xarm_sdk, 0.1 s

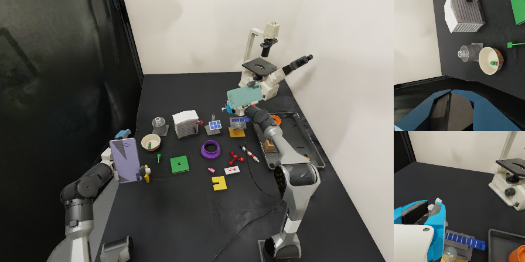R 643 -169 210, 85 29 -44, 31 -95 -4, 16. L 330 258 268, 87 -16 -47, -47 8 -88, 48. Camera -112 -6 858, 66 1 -75, 1 -100 -1
right.set_servo_cartesian([642.7, -168.8, 210.0, -175.2, -63.5, 13.7])
right.set_gripper_position(90)
left.set_servo_cartesian([330.4, 257.8, 268.1, -118.1, -0.5, -100.3])
left.set_gripper_position(271)

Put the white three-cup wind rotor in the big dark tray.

right.set_servo_cartesian([642.6, -207.8, 211.0, -174.2, -64.7, 7.5])
right.set_gripper_position(3)
left.set_servo_cartesian([330.6, 257.8, 268.3, -118.2, -0.5, -100.3])
left.set_gripper_position(274)
